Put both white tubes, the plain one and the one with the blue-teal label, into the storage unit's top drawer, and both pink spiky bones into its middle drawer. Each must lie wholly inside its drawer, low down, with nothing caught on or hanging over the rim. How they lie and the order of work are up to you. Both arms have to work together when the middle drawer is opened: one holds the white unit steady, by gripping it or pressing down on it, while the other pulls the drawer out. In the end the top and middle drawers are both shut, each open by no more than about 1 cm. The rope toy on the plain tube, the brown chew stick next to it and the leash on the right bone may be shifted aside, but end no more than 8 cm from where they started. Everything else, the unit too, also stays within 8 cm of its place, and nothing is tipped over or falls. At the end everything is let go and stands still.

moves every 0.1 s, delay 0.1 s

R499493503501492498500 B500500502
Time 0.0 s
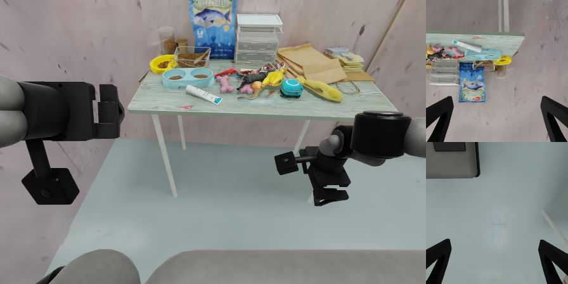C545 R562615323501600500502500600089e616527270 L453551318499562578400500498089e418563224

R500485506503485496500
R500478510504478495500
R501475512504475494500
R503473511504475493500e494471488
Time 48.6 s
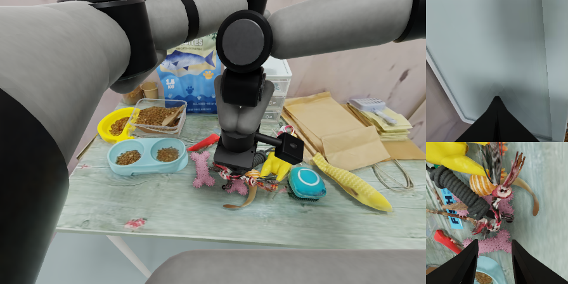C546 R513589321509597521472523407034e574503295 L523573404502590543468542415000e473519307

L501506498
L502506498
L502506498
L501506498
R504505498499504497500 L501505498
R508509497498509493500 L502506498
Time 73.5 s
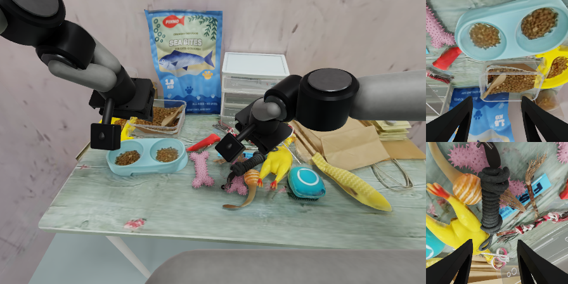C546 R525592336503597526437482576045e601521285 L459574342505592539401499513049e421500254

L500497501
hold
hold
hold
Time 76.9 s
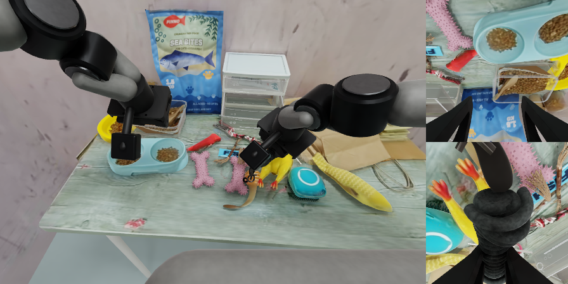C546 R540594333502597525437482576018e607515272 L471577338505591541401500513049e422500254

R569491497 L552521479500502501500
R568492495 L552522478499503501500
R570493495 L553523477
R558493496 L553523476499502500500
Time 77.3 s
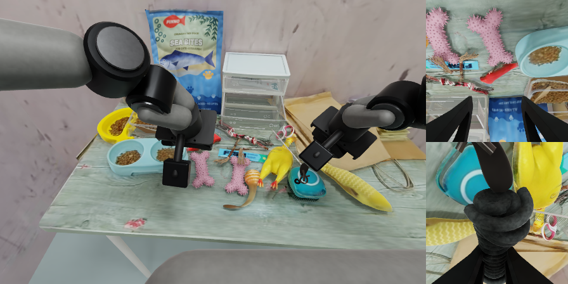C546 R566591330503597525437482575018e612507250 L492584330506591542401499515049e424501263

R547494497 L553523475499503500500
R523495500 L544519479499503500500
R507496502 L535516483
R500497502 L518510490e514501517
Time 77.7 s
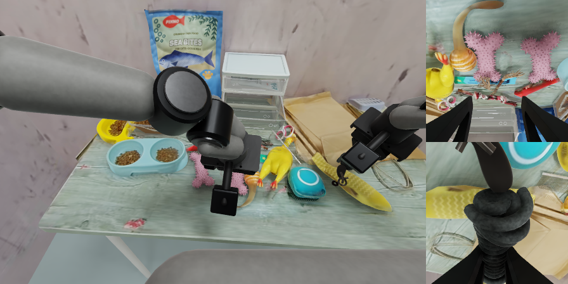C546 R582590328504597524439483577018e612504240 L511591322507591541402500518049e430505276

R500497502 L507506494e508497507
R499497502
R499498502 L501499502
hold
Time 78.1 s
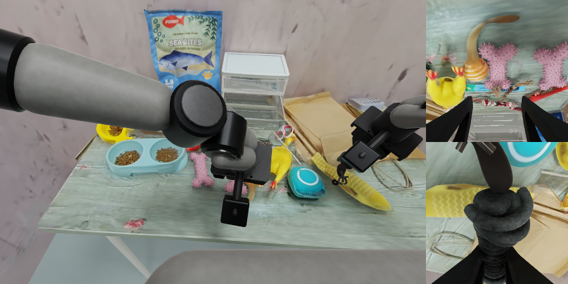C546 R582590329504597525439482577018e612504240 L514593319507591540402500519049e432505280

hold
hold
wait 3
L498515508
L497529516
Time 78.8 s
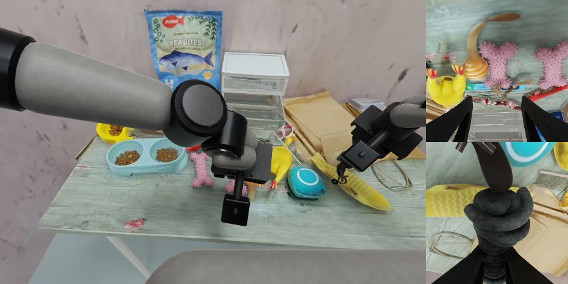C546 R582590329503597525439482577018e612504240 L514594321508591541402500519049e433506281

L495540518499500501496
L497542515
L501530510
L504520503
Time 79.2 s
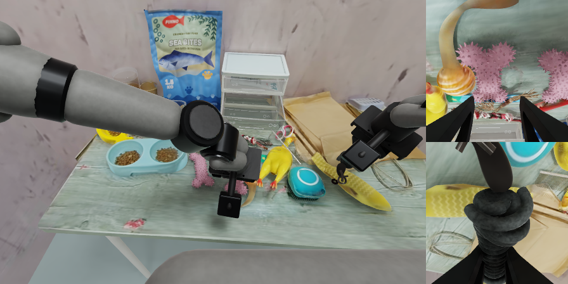C546 R582589329503597525439482577018e612504240 L512607329506591541402499518046e435513287

L507514501
L507514501
L502517504
L500519505
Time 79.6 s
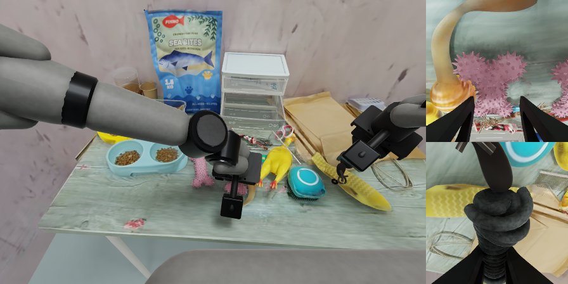C546 R582589329503597525439482577018e612504240 L514612331507591541402499518046e438517291

L499514501499501500495
L500507497499501500495
L500502497499501500490
L500502497499501500490
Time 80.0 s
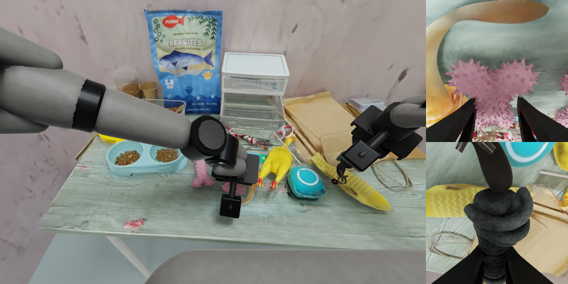C546 R582589329503597525439482577018e612504240 L514616333507591541402499518039e438519293

L500502497499501500490
L500502497499501500490
L500502497499500500490
L500502498500500500490
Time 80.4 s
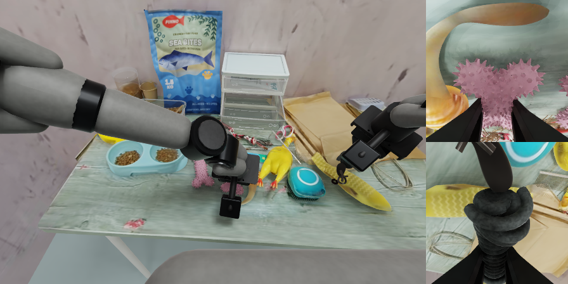C546 R582589329503597525439482577018e612504240 L514616333507591541402499519027e438519293

L499501499500500500495
L499501499500500500495
L497496492494500501495
L496490485489500502505
